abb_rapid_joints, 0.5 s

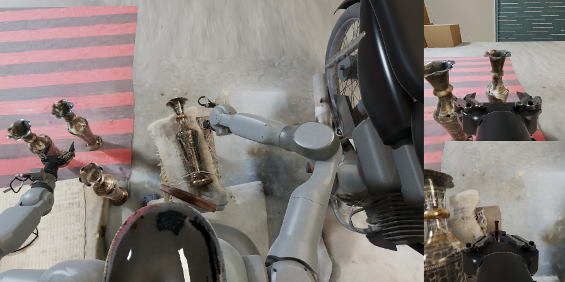R joints -148 -66 89 77 147 -22 37, 617 -72 310, 35 14 -93, 8 -99 -12, 8. L joints 50 -13 23 -79 -83 -21 -2, 547 566 324, 92 5 -39, 5 -100 -1, 96. Camera 43 -43 1472, 40 -3 -92, -3 -100 1
T_ROB_R: MoveAbsJ [-148.4,-66.1,88.8,76.8,147.4,-21.6,37.2], vmax, fine, tool0;
T_ROB_R: g_MoveTo 8.3;
T_ROB_L: MoveAbsJ [49.6,-12.9,22.9,-78.6,-82.8,-20.6,-2.4], vmax, fine, tool0;
T_ROB_L: g_MoveTo 95.9;

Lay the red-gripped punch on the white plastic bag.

T_ROB_R: MoveAbsJ [-144.9,-56.6,88.2,89.8,146.7,-19.2,42.3], vmax, fine, tool0;
T_ROB_R: g_MoveTo 0.0;
T_ROB_L: MoveAbsJ [53.8,5.7,25.1,-93.5,-93.0,-13.9,-0.6], vmax, fine, tool0;
T_ROB_L: g_MoveTo 96.6;
